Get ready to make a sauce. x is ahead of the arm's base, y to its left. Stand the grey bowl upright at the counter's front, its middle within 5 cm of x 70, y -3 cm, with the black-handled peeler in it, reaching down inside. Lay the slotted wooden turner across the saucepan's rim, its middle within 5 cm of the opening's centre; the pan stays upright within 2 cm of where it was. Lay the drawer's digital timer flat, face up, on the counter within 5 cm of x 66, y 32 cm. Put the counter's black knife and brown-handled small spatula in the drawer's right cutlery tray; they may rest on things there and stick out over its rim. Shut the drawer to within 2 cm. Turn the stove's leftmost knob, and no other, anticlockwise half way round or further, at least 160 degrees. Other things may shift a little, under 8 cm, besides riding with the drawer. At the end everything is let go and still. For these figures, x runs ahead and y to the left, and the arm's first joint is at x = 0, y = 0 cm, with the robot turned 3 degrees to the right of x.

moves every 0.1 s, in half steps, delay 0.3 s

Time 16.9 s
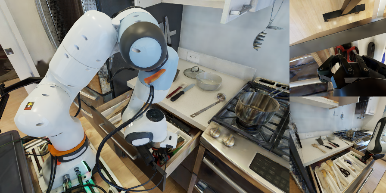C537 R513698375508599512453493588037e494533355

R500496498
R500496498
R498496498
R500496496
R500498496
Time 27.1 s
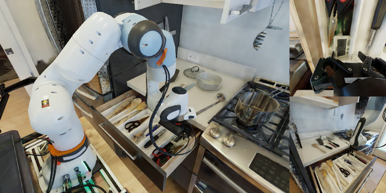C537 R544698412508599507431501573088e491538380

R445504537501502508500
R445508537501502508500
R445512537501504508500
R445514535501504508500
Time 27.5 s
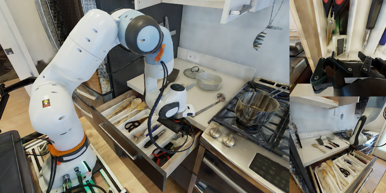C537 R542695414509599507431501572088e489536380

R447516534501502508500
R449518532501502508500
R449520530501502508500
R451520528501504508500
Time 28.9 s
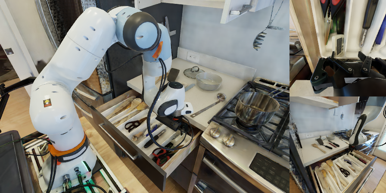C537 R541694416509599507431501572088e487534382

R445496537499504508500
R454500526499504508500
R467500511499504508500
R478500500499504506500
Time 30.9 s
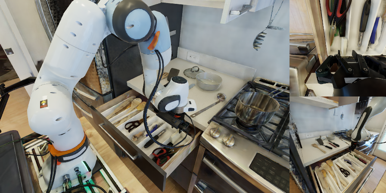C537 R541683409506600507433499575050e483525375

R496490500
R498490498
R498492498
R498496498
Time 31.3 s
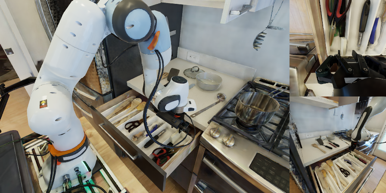C537 R540683410506600507433499574050e483525374

hold
hold
hold
hold
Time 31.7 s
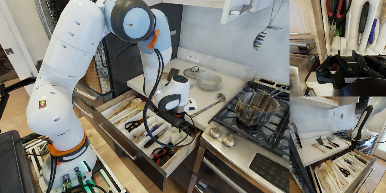C537 R540682409505600507432498573050e483524373

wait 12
R502516500
R502530500
R502544500
R506554503
R510556503
R514556503
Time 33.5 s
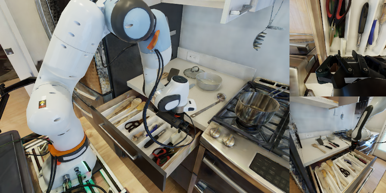C537 R539683409504600507432498573050e483524373

R514542503
R514528505
R514516505
R514510505
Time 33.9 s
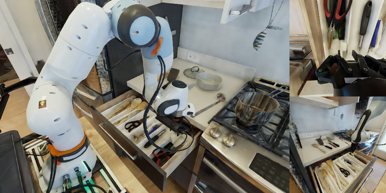C537 R538689409503600507432497574050e486529374

R512508503498498496460
R510508503498498496460
R508508503498498496460
R504508502500498498463
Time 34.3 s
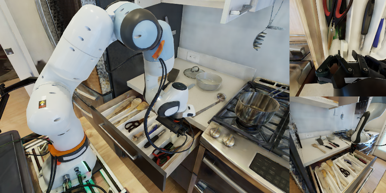C537 R539691409504600507433497574049e488531375

R502504500500500498473
R502502498500500500483
R500502498500500500484
R500502498500500500484
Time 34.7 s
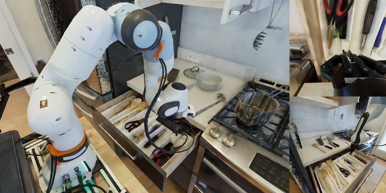C537 R540692410505600507432498573017e488531376

R500502498500502500484
hold
hold
hold
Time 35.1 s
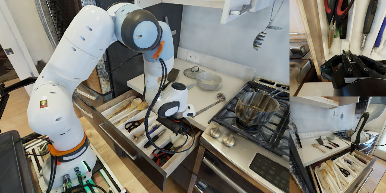C537 R540692410505600507431499573017e488531376

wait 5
R498484500
R498468500
R492448495
R487428491
R472398479
R457374468
R440352479499500506490
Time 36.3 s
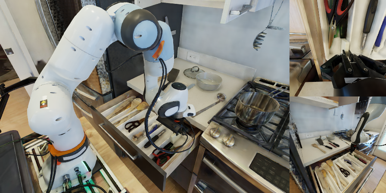C537 R541691410506600507432499573017e487530376

R426340492501500512490
R418334525503502516490
R415332549502504518490
R411340573504506520490
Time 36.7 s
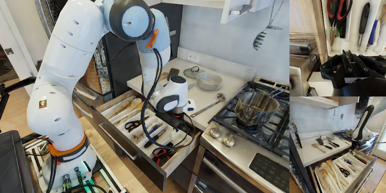C537 R539681408507599507432499574016e482523373

R410348587504506520490
R409372603510510521490
R412392615514514521490
R414424631524518522490
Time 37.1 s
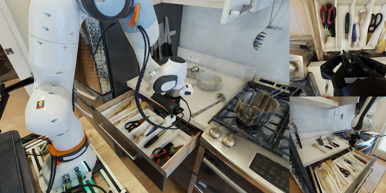C537 R530659417498600509434492575017e467509368

R418448641532522523490
R419468650536524521490
R425480652536522519490
R430488657537522517490
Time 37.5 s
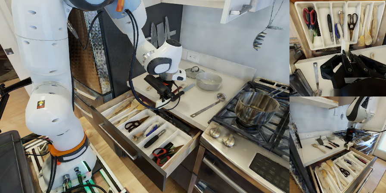C537 R519646435490598518442480579017e458504368

R434494661537520517490
R436496663539520517490
R440496665539520515490
R441494668539522515490
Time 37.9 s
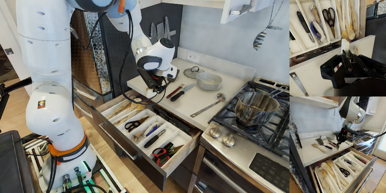C537 R508643457485592536456461581016e459506372

R441494668539522515490
R444492666539522515490
R446492664539522515490
R458494643537520515490
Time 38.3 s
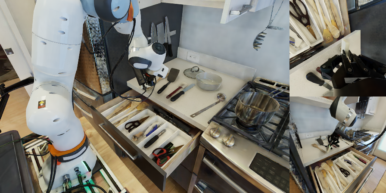C537 R498644480484583554470444577016e466512377

R472496620533518515490
R491496586525512512490
R500502570519508508490
R499506562514504503490
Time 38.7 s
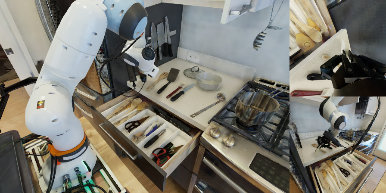C537 R488644501485572568482431570016e477523383

R491512557508502501490
R485520557
R484524551
R486524545
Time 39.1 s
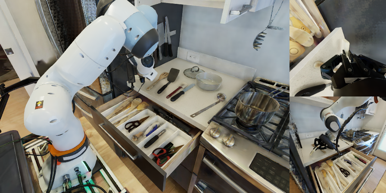C537 R487649510485566574489424565016e486535385

R491516535504500494490
R498510526504500494490
R501506514
R501504508
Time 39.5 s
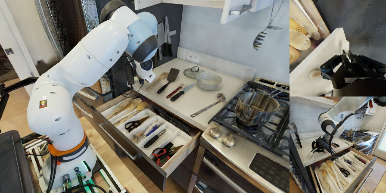C537 R485655515484565574490424565017e486541391

R500502504
hold
R498502504500500498540
R498502504500500498540
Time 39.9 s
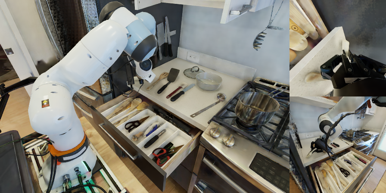C537 R485655517485565575489424564017e484542393

R498502504500500498540
R496494506502498498540
R495484510504498498532
R497480510504500500522
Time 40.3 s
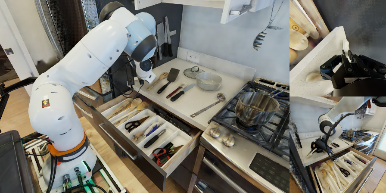C537 R486657516486565574489424564024e484542394

R497482508504500500513
R498484504
R498488500
R498490498
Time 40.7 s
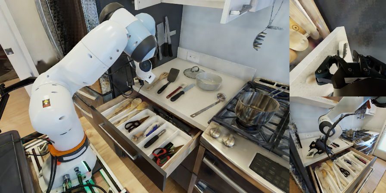C537 R485657517486565575488424564058e484542394

R498492496
R499494494
R497498494
R497500492
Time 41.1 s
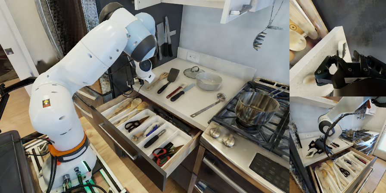C537 R485656518486564575488423563060e484542394

R497502494
R501508488
R503514484
R508516479
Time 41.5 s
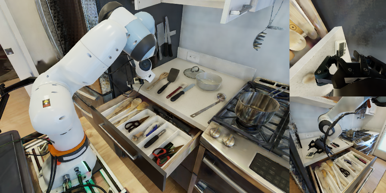C537 R485655518486564575488423563060e483541394

R510518475
R511516469
R511514463
R509510461
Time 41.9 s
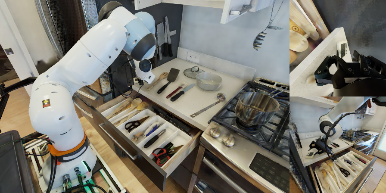C537 R485657516485564575489423563060e484541394

R509508461
R507506470
R504506480
R501506488
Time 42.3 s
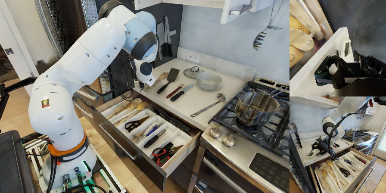C537 R486659512485564575489423563060e484540392

R499506494
R498506496
R500506498
R500506498
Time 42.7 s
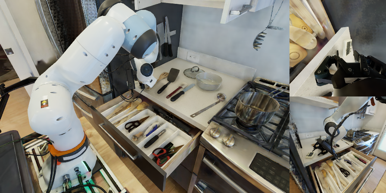C537 R487659509486564575489423563060e484538390

R500506498
R500506498
R500506498
R503490486
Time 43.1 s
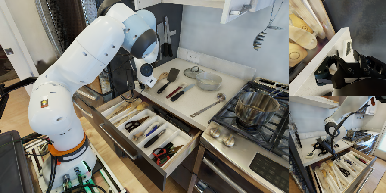C537 R487659509486564576489423563060e484538390

R506474474
R510444449
R516412431
R520404413496494498490
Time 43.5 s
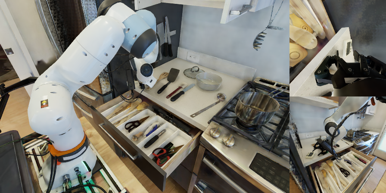C537 R487659508486564575488423563060e484537389

R521408401492490495490
R519434393483480490492
R508458412483478492500
R508472404473468488500
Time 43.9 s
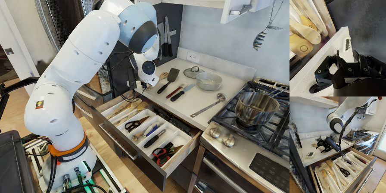C537 R491651499486565574486424564054e483529382

R518482385464460481500
R532486360456454476500
R541484347452452472500
R541482345452450470500
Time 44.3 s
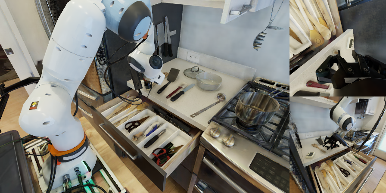C537 R495648484481573566473432568050e477518374

R539486349452448470500
R535496354452446470500
R528512366454452472471
R521528377458456474471
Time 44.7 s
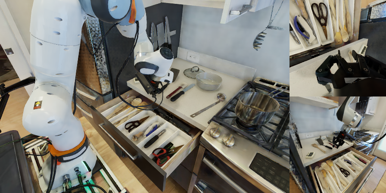C537 R502649463478587545450450571050e466510372

R509548392467474485474
R500564402474490494484
R494580411482502498494
R493594419484508499500
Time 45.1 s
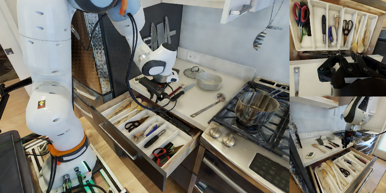C537 R509652436483597515427477564032e460506370

R492608431486508499500
R489616437486508501500
R491614447488508501500
R494610453490508499500
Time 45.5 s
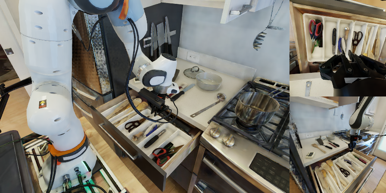C537 R507662417482598504428484568021e462507369

R498590472492506499500
R501570488494502497500
R505546510
R510528525501496494500
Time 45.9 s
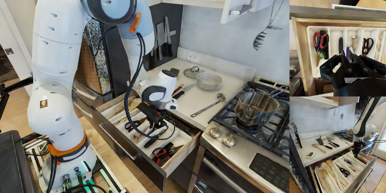C537 R505677403479598498434488574021e471512372

R511516533503496494500
R513512535503494494500
R513512533503494494500
R513512533503494494500
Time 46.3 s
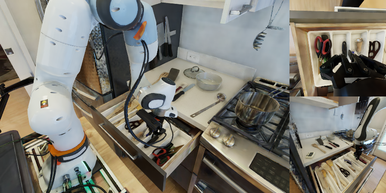C537 R503682399478597495436489576021e475516373

R509512531
R504512522
R501510514
R500506504
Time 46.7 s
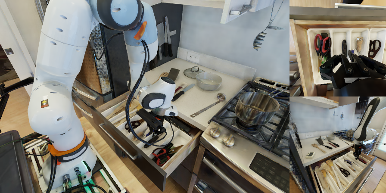C537 R505683401480598495434490575021e475517374

hold
hold
R500496498
R500496498
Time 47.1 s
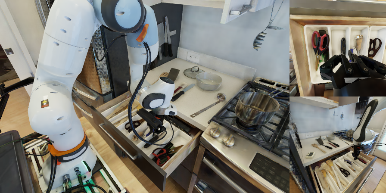C537 R505684403481598496433490574021e476518375

R500496498
R500496496
R500496496
R500496498
R500496498
R498496498
R498496500
R498496500
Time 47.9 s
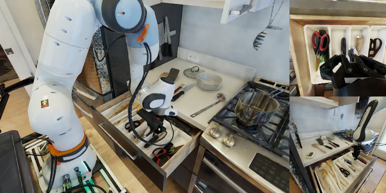C537 R505684403481598496433490574021e476518375

R498496500
R498496498
R498496498
R498496498
R498498498
R496498498
R496500498
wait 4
R489506487
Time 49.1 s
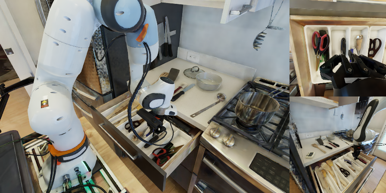C537 R505684403481598496433490574021e476518374

R478512474500500502500
R458522454502500502500
R447530439504500502500
R441538435506500503500
R441544435506500503500
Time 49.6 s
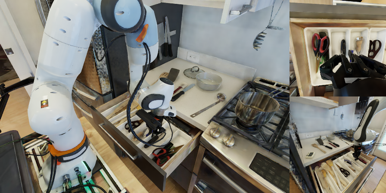C537 R503685401480598496434490574021e476518374

R458558456
R474572476
R488578495
R498580504
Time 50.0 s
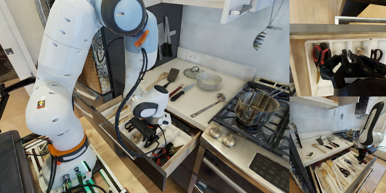C537 R494688391478597497435487575021e479519371

R503572508
R507566511
R507552513
R503542516
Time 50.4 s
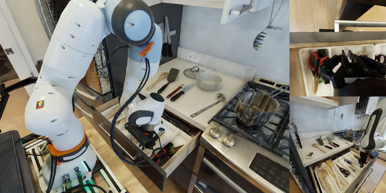C537 R490696389477597498435486575021e484524371

R503532514
R501526512
R507524517
R512526523
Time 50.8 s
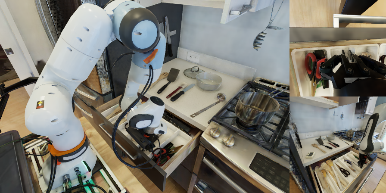C537 R490700390477597499435485575021e488529373

R518526528
R522526530
R522524522496498498500
R523524512492500497500
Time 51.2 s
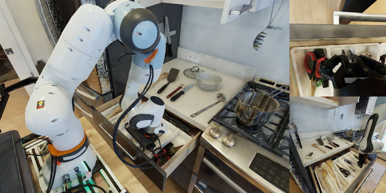C537 R491700391478597499435486574021e488530373

R522522500488500495500
R525522490487500493500
R525522484485500491500
R528520482485500491500
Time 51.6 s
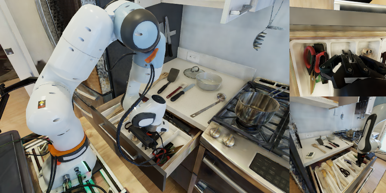C537 R494701394480598499433487573021e487530375

R523518486489500493500
R519518492492500495500
R514520499494502496521
R514522503496502498521
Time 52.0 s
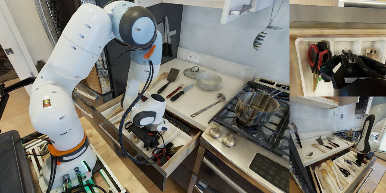C537 R497701392483598494432493573021e485530380

R521524514496500496518
R526526522498500496509
R535526531499498494500
R541526536501496494500
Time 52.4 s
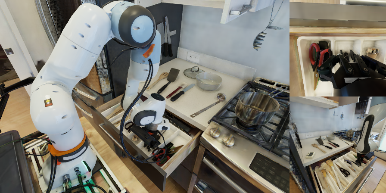C537 R498701392484598493432495573038e484531382

R543526538501496494500
R543526538501494494500
R539526535501494494500
R537524533500494496500
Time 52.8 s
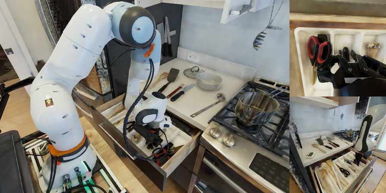C537 R502702397487599494430495571042e484531383

R535524531500494496500
R533522531500494496500
R522522520
R513522511
